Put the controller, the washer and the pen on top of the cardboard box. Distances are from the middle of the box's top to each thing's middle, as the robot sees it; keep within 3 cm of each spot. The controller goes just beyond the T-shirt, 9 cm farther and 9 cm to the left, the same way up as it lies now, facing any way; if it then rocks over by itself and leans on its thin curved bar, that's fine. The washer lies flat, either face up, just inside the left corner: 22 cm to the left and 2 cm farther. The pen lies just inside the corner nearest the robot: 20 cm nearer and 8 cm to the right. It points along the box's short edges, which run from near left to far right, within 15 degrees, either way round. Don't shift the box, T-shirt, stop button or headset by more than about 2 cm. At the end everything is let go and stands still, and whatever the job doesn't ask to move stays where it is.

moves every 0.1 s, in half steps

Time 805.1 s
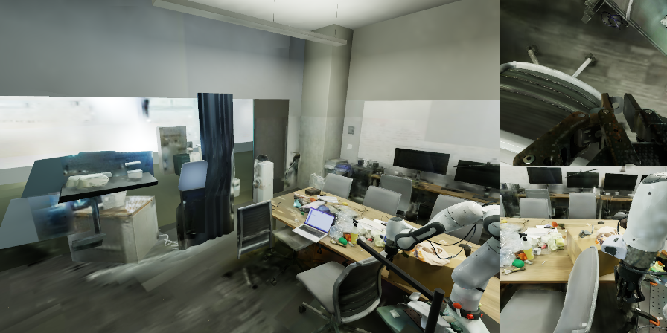C515 R723756574501600499432500426019e788628496

R566464545497516498490
R570462547497516498490
R571462548495516497490
R578458552496518495490
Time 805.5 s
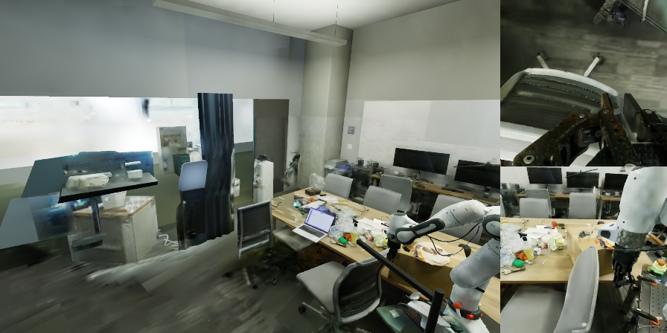C515 R733752583501600499424500435019e789628495

R567464543498514496490e493502486
R569464544497516498490
R571462545497516498490
R576458551495518497490
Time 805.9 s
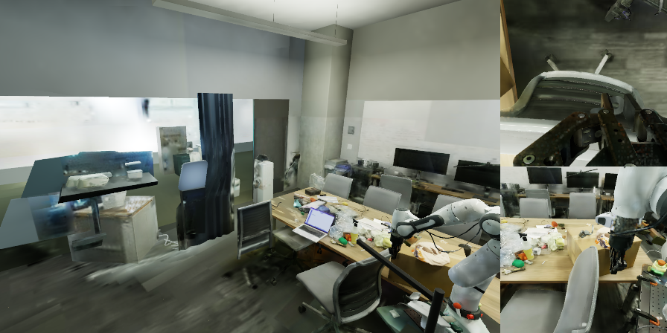C515 R742748591501600499417500444019e788628495

R566464542495514497490
R566464545495516497490
R568466546495516497490
R572466554495520497490
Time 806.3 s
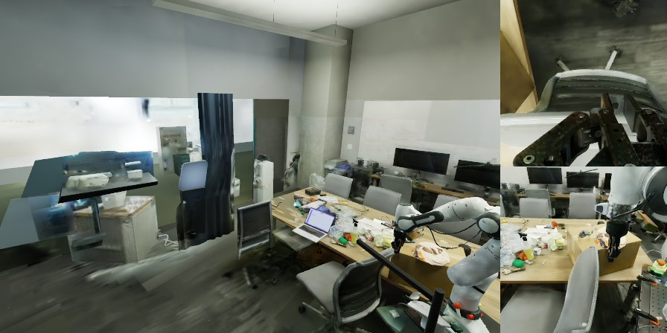C515 R751743599501600500412500452019e788628496

R562472544494518498490
R561478549494520498490
R564482552494522498490
R568484560492524497490
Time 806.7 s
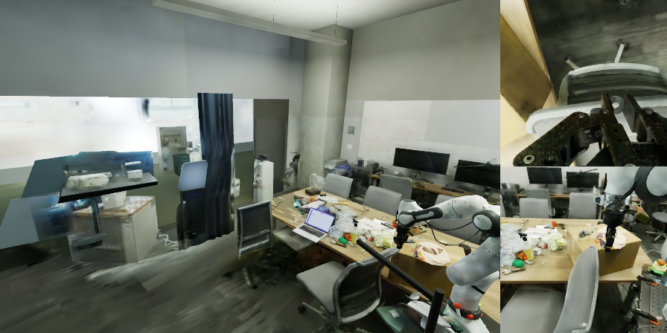C515 R759739607500600500407500462019e788628499

R559488549492520497490
R558494553492520497490
R559498559492522497490
R565502565492524497490
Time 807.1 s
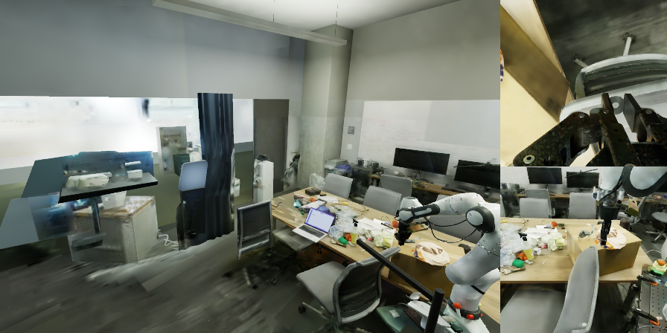C515 R768739615500600500404500473019e787627506

R554502556494520498490
R555508558494520498490
R554514563494522498490
R559518571494524498490
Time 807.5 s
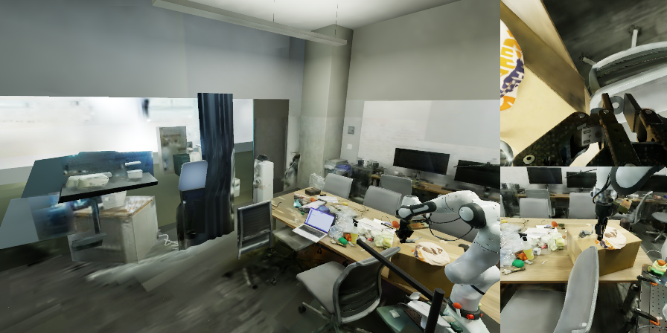C515 R776740624500600499401500484019e787628514

R548516561496520499490
R549524564496520499490
R550528570496522499490
R554532577498524499490
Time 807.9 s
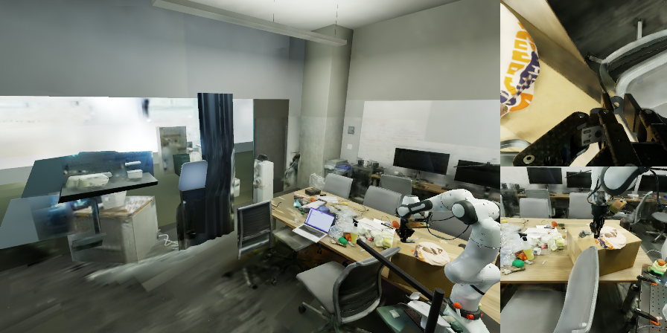C515 R783744632500600497400500495019e787629524

R546526567498518499490
R543538565498518499490
R541548564498518499490
R536548558500516500490
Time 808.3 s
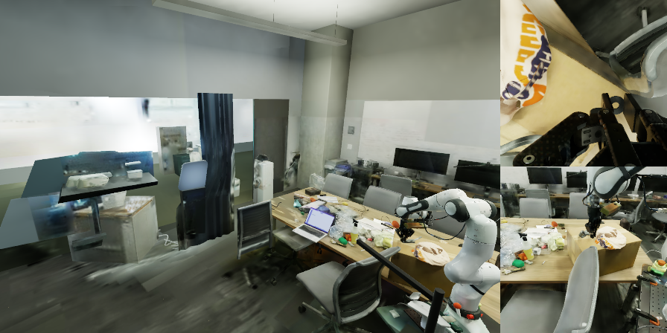C515 R789750641500600497400500505019e788632534

R533562551500512500490
R529572546500506500490
R521558533
R515558527
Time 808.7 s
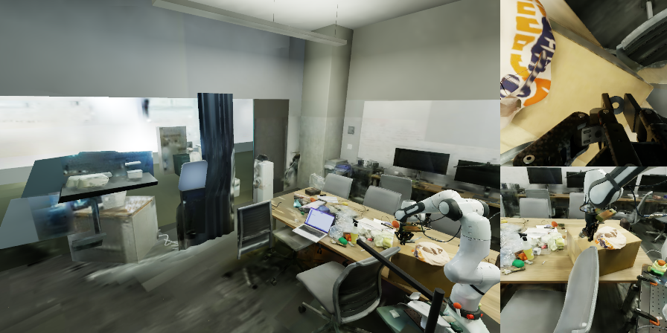C515 R792760646500600497400501509019e789636543

R512552522
R511546519
R512540515
R510534514
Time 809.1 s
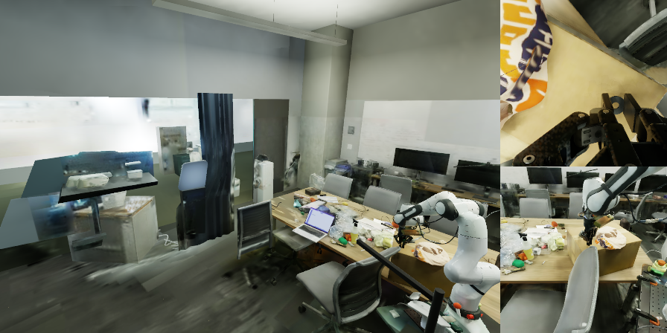C515 R793768648501600496400501509019e789639549

R511526512
R509520511
R508516510
R508516510
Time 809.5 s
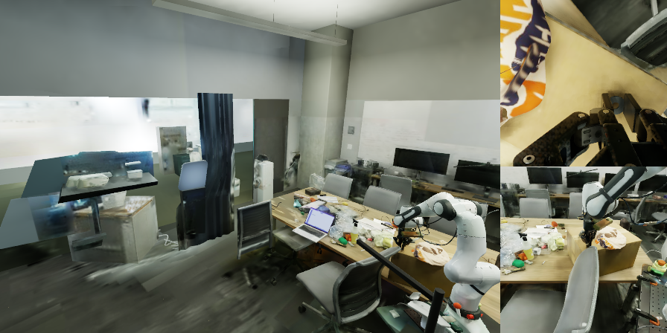C515 R794772649501600496400501510019e789640551

R508516510
R509516508
R507510507
R507506507
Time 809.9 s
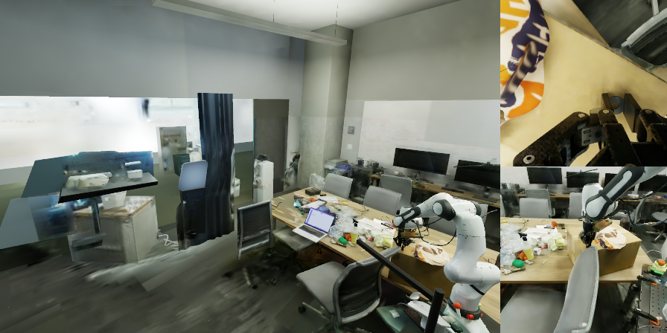C515 R794773649501600496400501510019e789641552

R507506507
R507506507
R507506507
R507506507
R507506504
R505506503
R502506501
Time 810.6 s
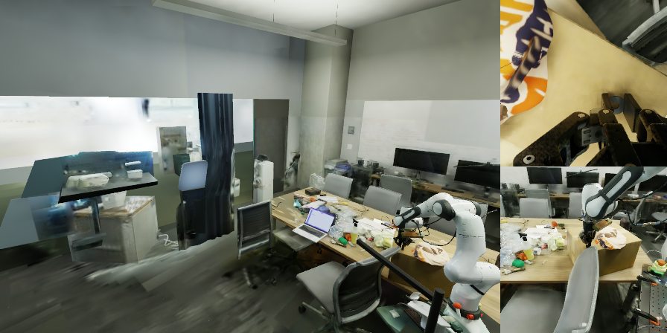C515 R795773650501600497400501510019e789641553

R498508499
R498508499
R498506499
R498506499499498502524
R498506499499498502524
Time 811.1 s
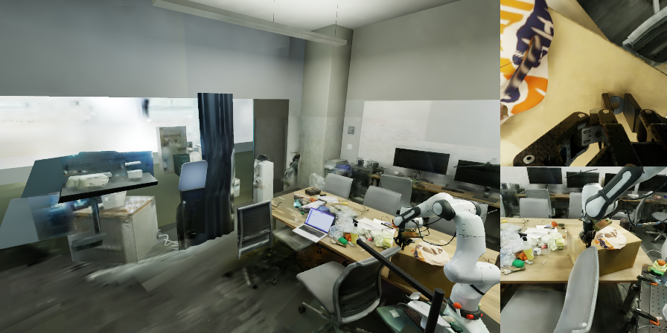C515 R795773650501600497400501510023e789641553

R498506499499498502524
R498506496499498502515
R498506496499498502506
R499504494
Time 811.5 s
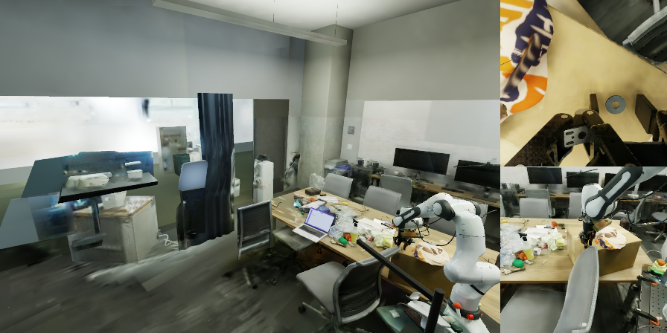C515 R795773650501600497400501510042e789642553

R499504494
R498504496
R498504496
R498504496
R498504496
R498504496
R498476496
R498448496
R503408478
R506370456494500501500
R510372425491500499500
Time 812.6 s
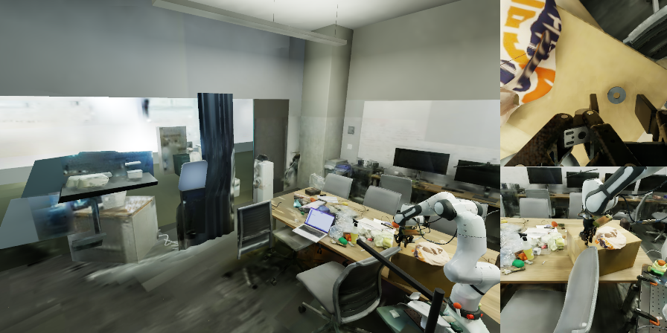C515 R796766650501600497400501510042e790640550

R515386402488498497500
R520414384487498494500
R517446396489498495500
R519458392489498495500
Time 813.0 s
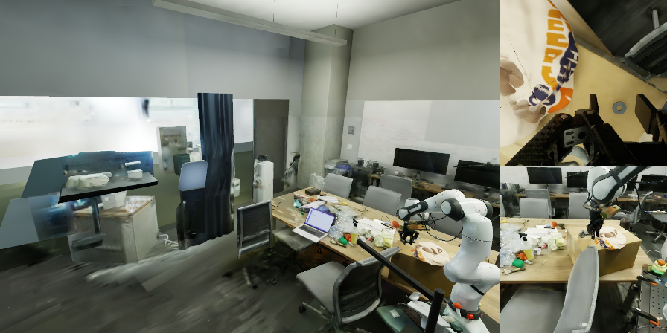C515 R799755640502600492400503509042e790634539

R520462388487498494500
R524460379487498494500
R519462397490498493500
R519462392490500493505
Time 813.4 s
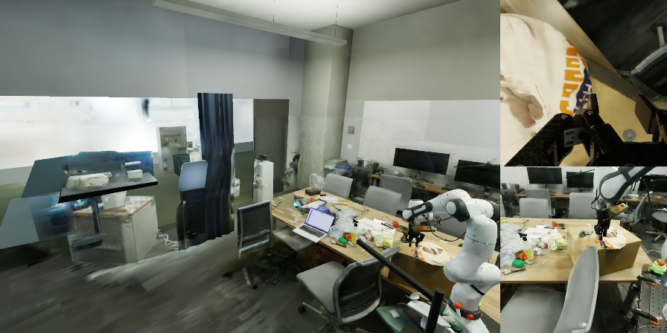C515 R802753629505599487401506509042e790631532

R521466386490500493505
R525468377488500492505
R520470395490500493500
R522474392490500493500
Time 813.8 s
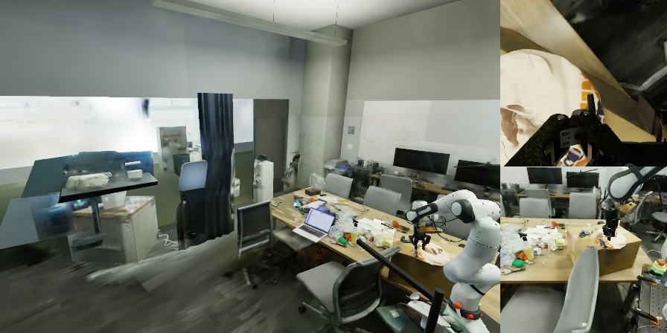C515 R806752618507598482401509508048e790629524

R523480387490500493500
R527486378488500492500
R519486397491502492500
R520492395491502492500
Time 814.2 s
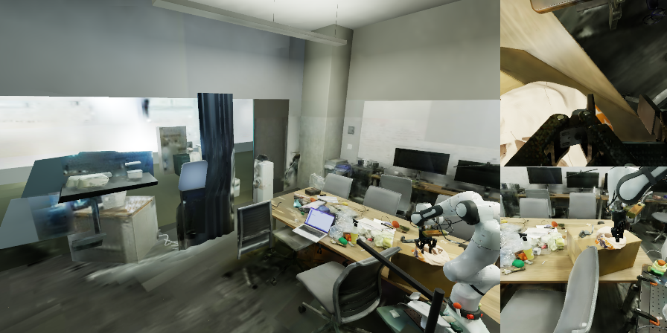C515 R809752606510597478401512507048e790628517

R521498394490502491500
R526504383488504489500
R521500401491504492500
R520506402492506490500
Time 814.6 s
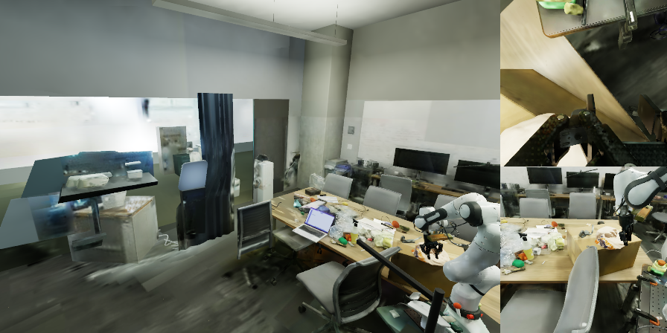C515 R813755595513595473401515506048e790628512

R519512400492506490500
R522520392491506489500
R518514409492504490500
R520520410492504490506
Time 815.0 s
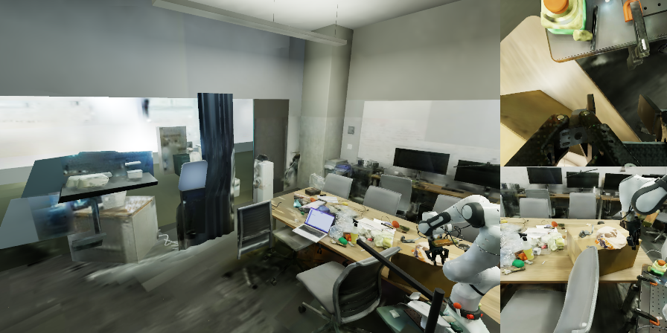C515 R816759583516593467402518505048e790627508

R521524411495504489506
R524530403493506488505
R519524421497504491500
R516530422497504491500
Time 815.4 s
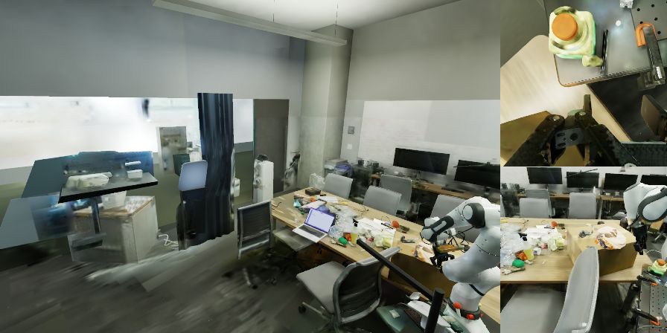C515 R819764572519590462403522504054e790627506

R516536422498504489500
R518544416496504488500
R511534433499504490500
R505540443500504493500
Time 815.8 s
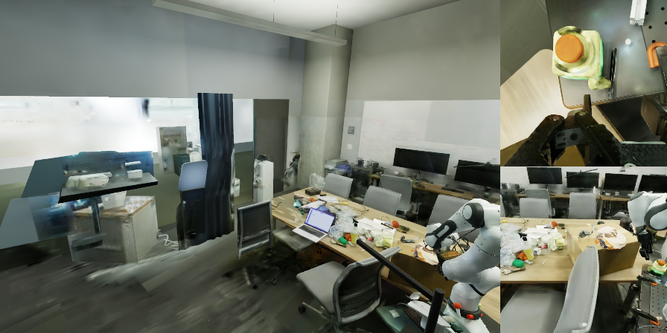C515 R821770563522588459403526504054e790627506

R501542455500504493500
R499544458500504493500
R498544463500506493500
R500532471502506494500
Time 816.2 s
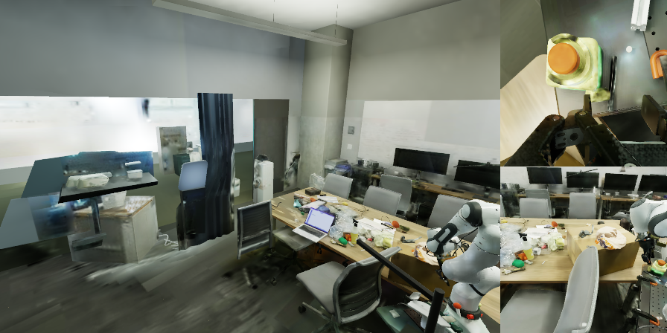C515 R821776559523588458404527504054e790628509

R498526477502504494500
R498522482502504494500
R498520482502504494500
R497520483501504496500
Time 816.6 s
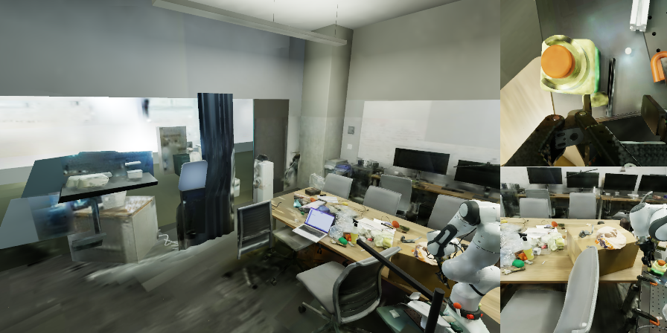C515 R821779557524587458404528504054e791628513

R497520483
R498520484501504496500
R498518484502504494500
R500512486502504494500
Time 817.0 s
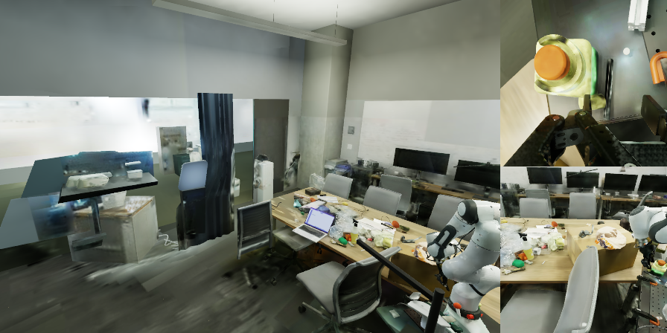C515 R820782557523587457404528504054e792628516

R500506486503502495500
R501502488
R501498488
R501498488503504495500
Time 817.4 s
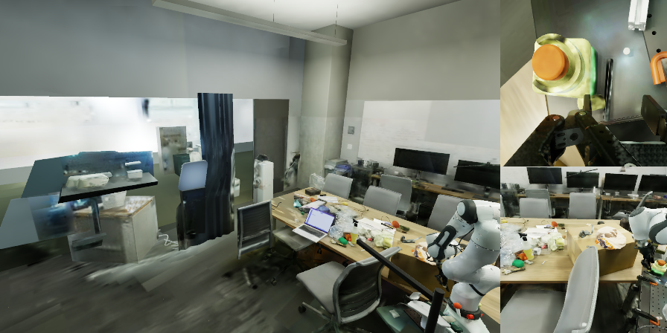C515 R820783556524587457404528504054e792628517

R501498488502504497500
R501498488502504497500
R501498488
R501498488
R499498490
R499496490
R500496493
R501496496
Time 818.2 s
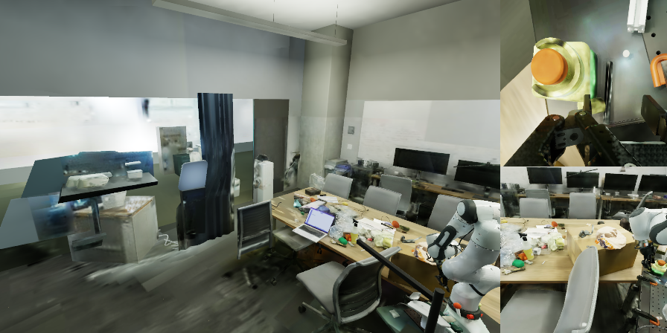C515 R820783555524587457404529505054e792628517

R501496496
R501496496
R501496496
R502494497
R501494498
R501494498
R499494497
R499494497
R499494497
R501494498
R501494498
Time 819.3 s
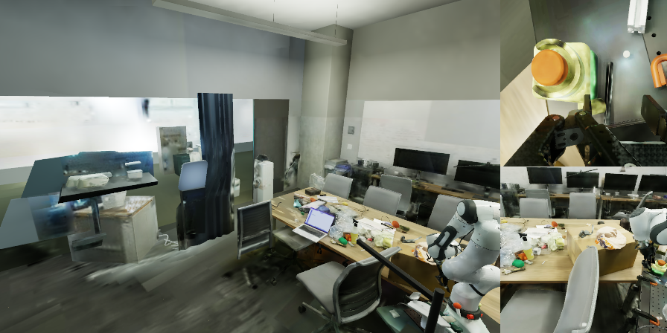C515 R820783555524587457405529506054e792628517

R501494498
R501496498
R499496497
hold
